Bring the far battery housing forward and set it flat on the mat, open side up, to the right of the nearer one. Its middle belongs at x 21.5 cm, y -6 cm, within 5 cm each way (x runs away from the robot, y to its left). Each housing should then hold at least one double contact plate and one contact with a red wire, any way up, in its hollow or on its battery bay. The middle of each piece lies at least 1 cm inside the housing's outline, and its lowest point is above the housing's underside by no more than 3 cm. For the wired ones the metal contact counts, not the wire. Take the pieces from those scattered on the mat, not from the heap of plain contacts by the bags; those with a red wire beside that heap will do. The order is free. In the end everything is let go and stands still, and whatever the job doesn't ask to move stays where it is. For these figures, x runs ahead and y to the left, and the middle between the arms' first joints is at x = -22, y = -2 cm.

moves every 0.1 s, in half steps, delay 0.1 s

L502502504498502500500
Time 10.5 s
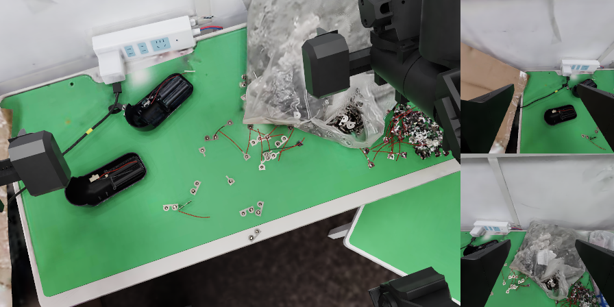C576 R535620320475562574595500532087 L428624283476565572595502530085

L506506515492508503500
L512514531486514504500
L519524544479522507500
L529534557475530507500
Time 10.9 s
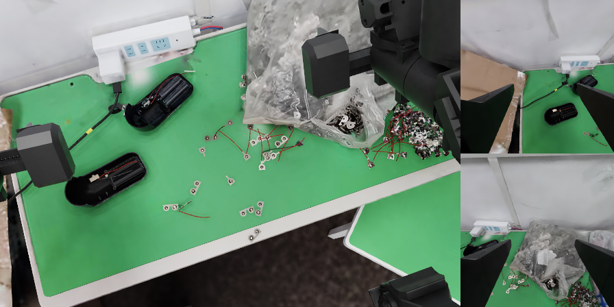C576 R535620320475562574595500532086 L430627289480571567597507522085

L536542566469536508500
L545554571467540508500
L553566574465546510500
L561578571463548508500
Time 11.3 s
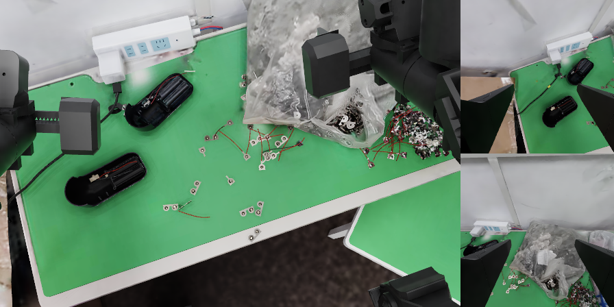C576 R535620320475562574595500532086 L439638303492584553599514491085

L564584567463550508500
L569590558465550508500
L570596550466550506500
L569596538468548506500
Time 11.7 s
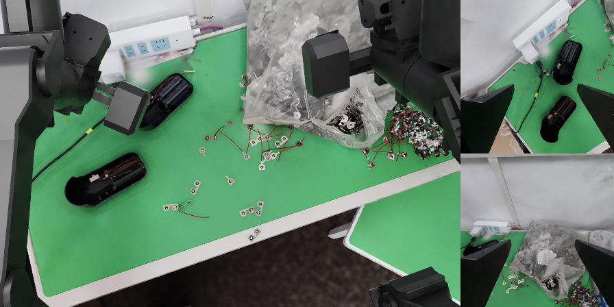C576 R535620320475562574595500532086 L452657314503595531588512454085

L566590528472544503500
L559580519476538503500
L548568512480532502500
L537552506486524502500
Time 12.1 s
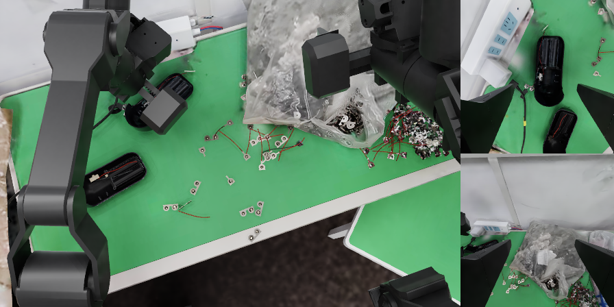C576 R535620320475562574595500532086 L465674318507599512572503431085

L520530502492512501500
L508512501
hold
hold
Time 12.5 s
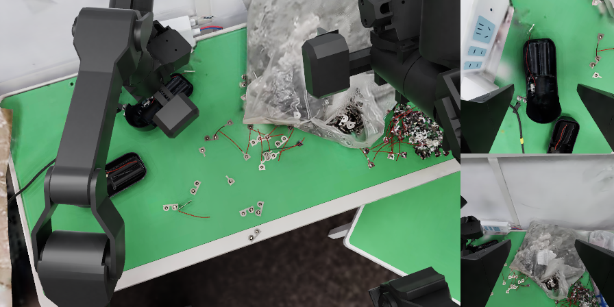C576 R535620320475562574595500532086 L467678318507599508568501426085

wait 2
L498524502500496500500
L491570505500486498500
L488584501498484498500
L494548499498490500500
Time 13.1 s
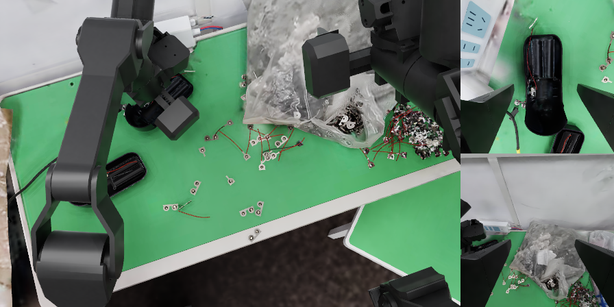C576 R535620320475562574595500532086 L466688319507599508573500432085

L498510498
hold
hold
hold
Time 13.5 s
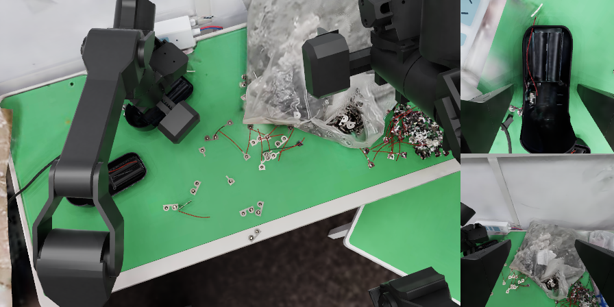C576 R535619320475562574595500532086 L466690318507599508574500432085

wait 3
L500500500500500500462
L500500500500500500462
L500500500500500500477
L500500500500500500495
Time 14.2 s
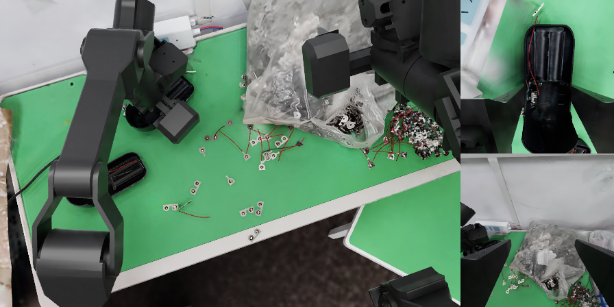C576 R535619320475562574595500532086 L466690318507599508574500432052

hold
L500500500500500500495
L504492500500500500505
L506484499
L518472500
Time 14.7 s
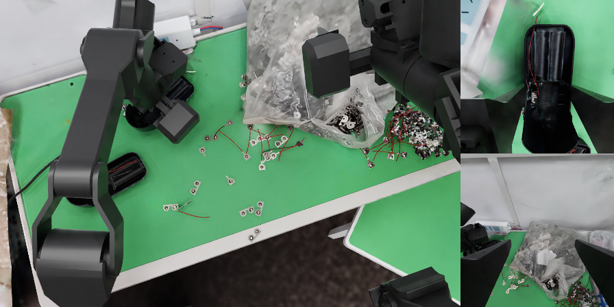C576 R535619320475562574595500532086 L466688318507599507574500432053

L528462501
L520474500
L506490501
hold
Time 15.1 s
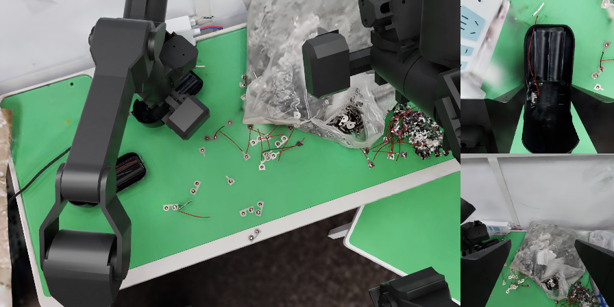C576 R535619320475562574595500532086 L470683318507599508574500432053

hold
hold
hold
L527510503502506500500
L571528502502514500500
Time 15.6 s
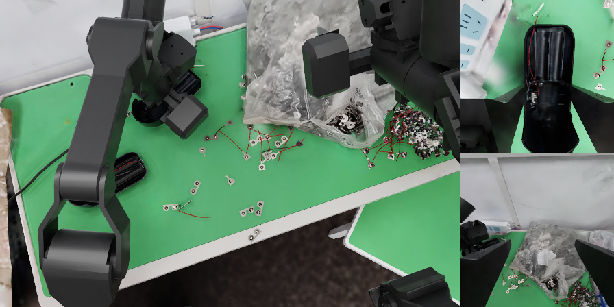C576 R535619320475562574595500532086 L470684318507599508573500432053

L585532500500518500500
L550520498500510498500
L508504501
L494498501
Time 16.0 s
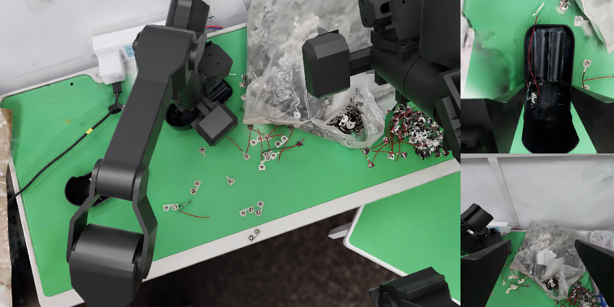C576 R535619320475562574595500532086 L481689318508599508568500426053

hold
hold
hold
hold
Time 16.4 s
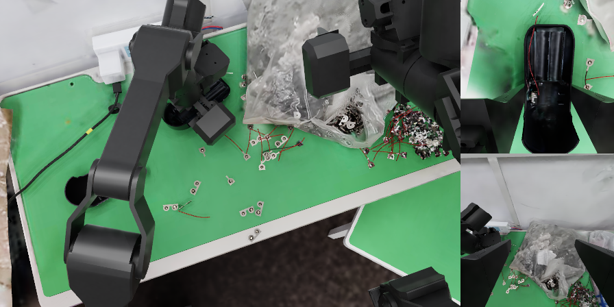C576 R535620320475562574595500532086 L481688318508599508568500426053

hold
L500504500
L502506500
L500508502
L500510502
L500510500
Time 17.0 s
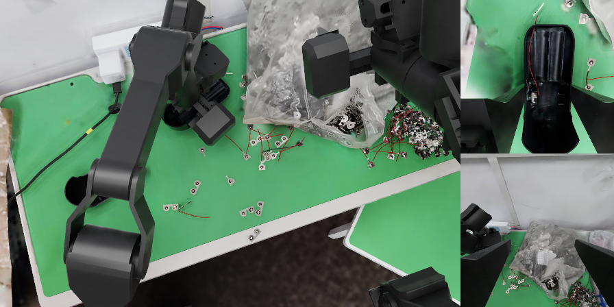C576 R535620320475562574595500532086 L481690318508599508568500426053

L500510500
L500500500
L500500500
hold
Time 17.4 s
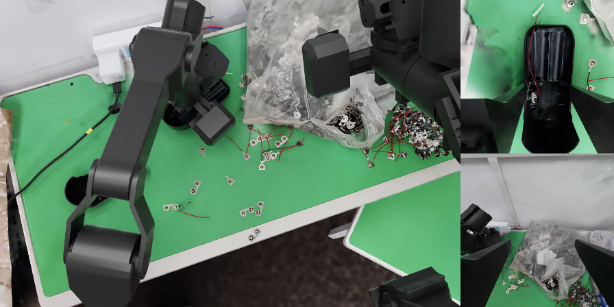C576 R535620320475562574595500532086 L481690318508599508568500426053

hold
L500504500500500500522
L500504500500500500522
L500502500500500500514
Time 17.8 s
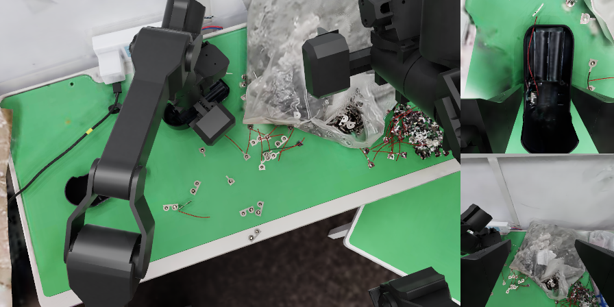C576 R535620320475562574595500532086 L481690318508599508568500426077

hold
hold
hold
hold
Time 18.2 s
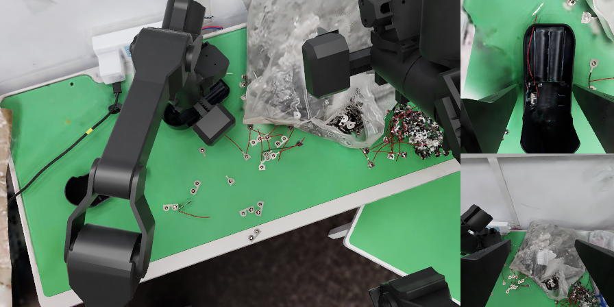C576 R535620320475562574595500532086 L481690318508599508568500426072

hold
L500486500
L500476498
L500452498
L500434498
L516434486500516502460
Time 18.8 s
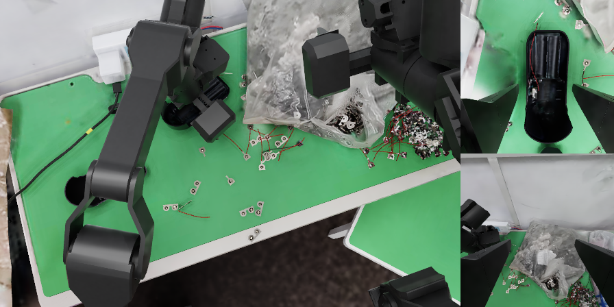C576 R535620320475562574595500532086 L481682319508599508568501426072

L533444470500532502460
L527472477500524502463
L509490493500508500485
L498500500500498500506
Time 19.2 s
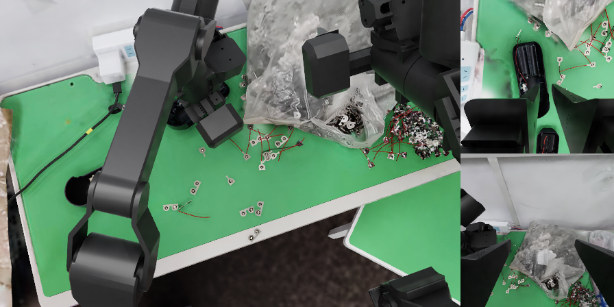C576 R535620320475562574595500532086 L486674315509599507557501418022

hold
hold
hold
hold
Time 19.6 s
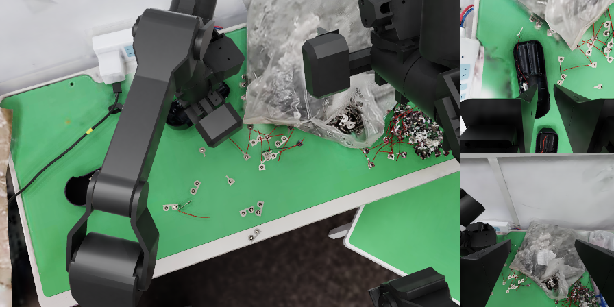C576 R535620320475562574595500532086 L486675315509599507557501418021

hold
L500500498500502500500
L504504498500510502500
L509506495500518502500
L513508492500528504500
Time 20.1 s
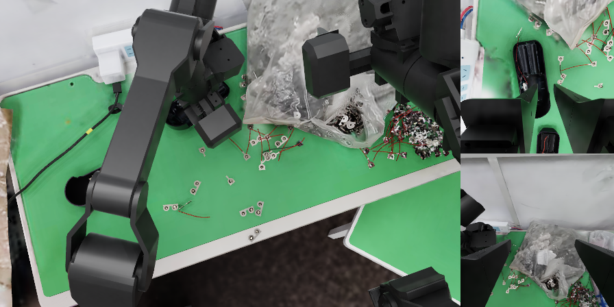C576 R535620320475562574595500532086 L486675314508599507553501415021

L519512488500536504500
L520514485503544506500
L522516483501548506500
L526518481501554508500
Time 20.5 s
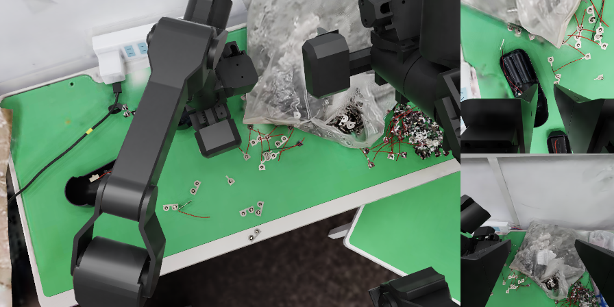C576 R535620320475562574595500532086 L490678312507600505526503404021

L528518481501558508500
L528522479501560508500
L527520477501562506500
L527520475501562506500
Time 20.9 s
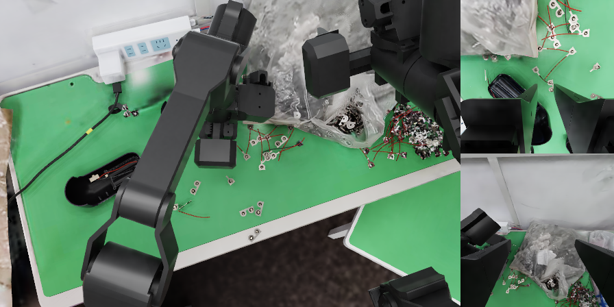C576 R535620320475562574595500532086 L496681307505600503485504401021

L525518475501562506500
L523518477499560506500
L523516477499556506500
L521516477500552504500
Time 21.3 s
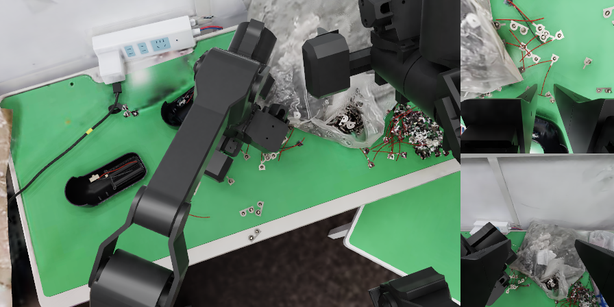C576 R535620320475562574595500532086 L500685302503600501447502416021

L517516478500546504500
L516514482498540504500
L510510487498534504500
L509508489500524502500
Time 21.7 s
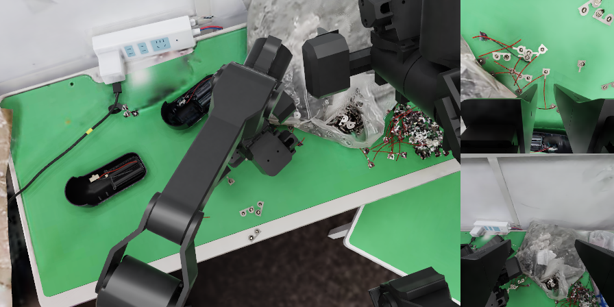C576 R535620320475562574595500532086 L504687299501600500425500434021

L505506491500514500500
hold
hold
hold
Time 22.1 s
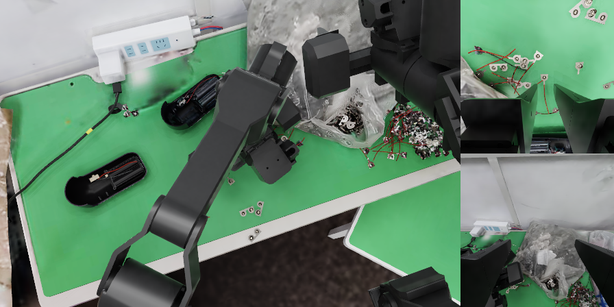C576 R535620320475562574595500532086 L504688298501600500421500439021

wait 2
L502504498
L504506498
L505508495
L504506498
L504506498
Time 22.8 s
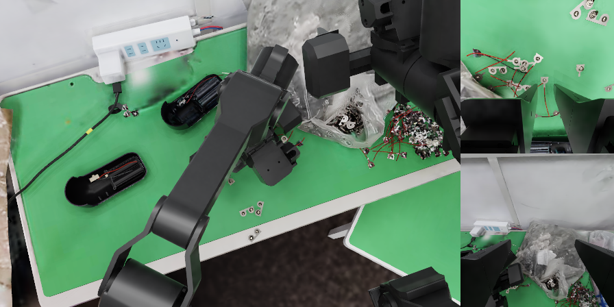C576 R535620320475562574595500532086 L505689297501600500421500439021

L504508498
L504508498
L500506500
L500506500
